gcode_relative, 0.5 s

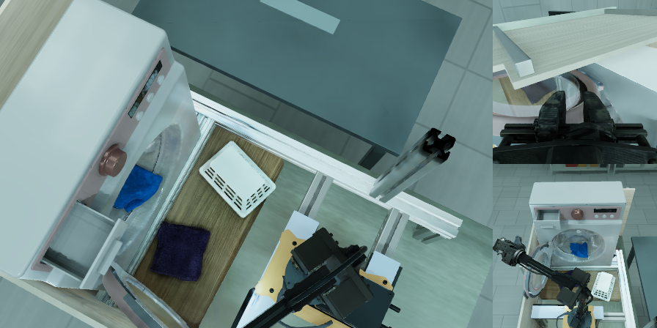R 210 230 354, 51 -10 -85, 85 -8 52, 19. Camera 86 94 1147, 11 -22 -97, -89 -46 0

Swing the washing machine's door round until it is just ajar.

G91 G1 X-11.4 Y-17.8 Z-18.9 A-0.3 B1.3 C2.0 S19.6
